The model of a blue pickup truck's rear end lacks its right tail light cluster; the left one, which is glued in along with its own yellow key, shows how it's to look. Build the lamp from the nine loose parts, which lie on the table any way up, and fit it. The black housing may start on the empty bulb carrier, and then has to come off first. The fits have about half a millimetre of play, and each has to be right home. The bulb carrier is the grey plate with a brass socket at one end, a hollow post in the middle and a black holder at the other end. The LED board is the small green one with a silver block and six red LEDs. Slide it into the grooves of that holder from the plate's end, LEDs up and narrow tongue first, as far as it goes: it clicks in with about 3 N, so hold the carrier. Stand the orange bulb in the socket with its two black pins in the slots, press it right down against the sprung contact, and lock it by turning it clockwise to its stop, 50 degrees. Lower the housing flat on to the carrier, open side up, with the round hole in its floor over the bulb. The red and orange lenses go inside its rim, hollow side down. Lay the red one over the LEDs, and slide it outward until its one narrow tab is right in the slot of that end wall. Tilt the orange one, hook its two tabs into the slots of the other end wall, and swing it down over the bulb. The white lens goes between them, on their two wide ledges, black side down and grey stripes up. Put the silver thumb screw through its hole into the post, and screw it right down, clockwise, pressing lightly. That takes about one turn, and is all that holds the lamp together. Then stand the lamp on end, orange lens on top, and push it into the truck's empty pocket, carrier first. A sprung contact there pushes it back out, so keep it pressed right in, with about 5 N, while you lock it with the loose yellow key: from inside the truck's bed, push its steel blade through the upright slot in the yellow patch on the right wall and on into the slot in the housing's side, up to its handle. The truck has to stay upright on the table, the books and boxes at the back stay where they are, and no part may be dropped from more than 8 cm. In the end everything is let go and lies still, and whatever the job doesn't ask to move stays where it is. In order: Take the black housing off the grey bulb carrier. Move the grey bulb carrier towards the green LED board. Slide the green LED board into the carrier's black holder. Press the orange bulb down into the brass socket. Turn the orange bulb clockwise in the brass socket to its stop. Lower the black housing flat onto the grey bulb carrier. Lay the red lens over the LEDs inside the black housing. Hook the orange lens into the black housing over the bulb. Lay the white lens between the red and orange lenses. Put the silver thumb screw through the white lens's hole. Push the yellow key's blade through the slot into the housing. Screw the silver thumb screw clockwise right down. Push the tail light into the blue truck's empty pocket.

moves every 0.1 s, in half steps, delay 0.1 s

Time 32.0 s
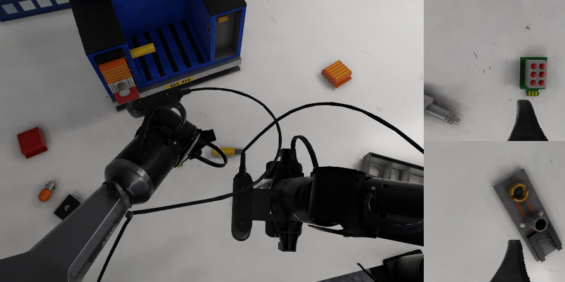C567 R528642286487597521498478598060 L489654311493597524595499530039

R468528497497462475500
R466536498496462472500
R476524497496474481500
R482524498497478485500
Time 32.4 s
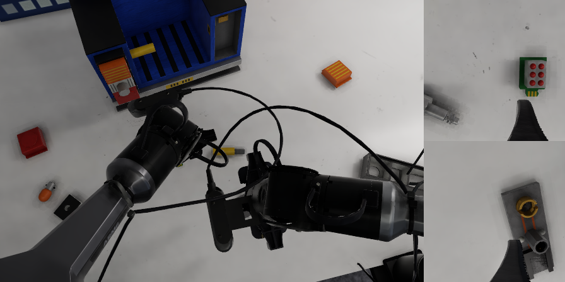C567 R523647286495598518477481595060 L489654311493597524595500530039

R484522500497480485500
R484524500497482485500
R488516499497486487500
R490512498496488491500
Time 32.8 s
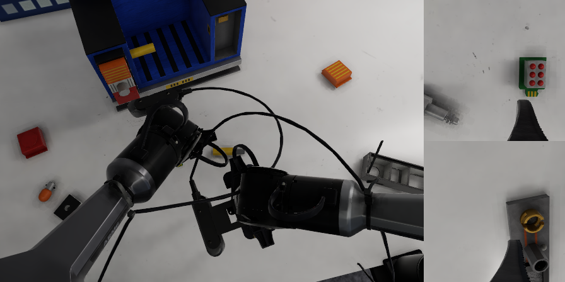C567 R520653286502599517464485592060 L489654311493597524595500530039

R490510498498488491500
R492510498498490491500
R492508498497490493500
R492508498497490493500
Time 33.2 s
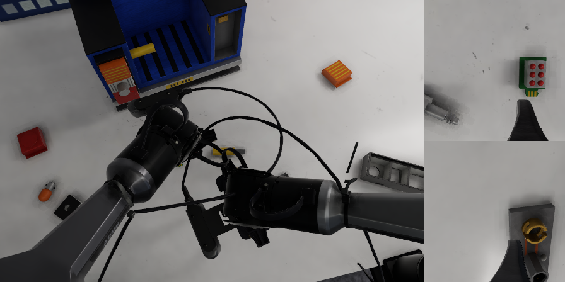C567 R519656286505599516459487590060 L489654311493597524595500530039

R492508498495490493500
R495502497497494493500
R498498498
R500494498
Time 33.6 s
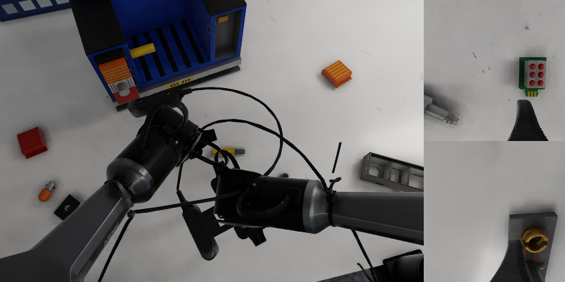C567 R518658286508599515454490588060 L489654311493597524595500530039

R500492498
R498492498
R498492498
R500494498
